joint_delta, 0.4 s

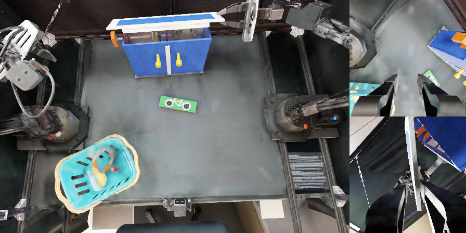R joints -68 -10 37 97 63 12, 271 -147 297, 9 99 -12, -65 -3 -76, 13. L joints 36 -44 16 2 103 83, 106 348 340, 17 -20 -96, 64 -72 27, 27. Camera -182 14 814, 25 -1 -97, -5 -100 -1

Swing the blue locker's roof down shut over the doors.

R516497572579498226501 L500500500500500500501
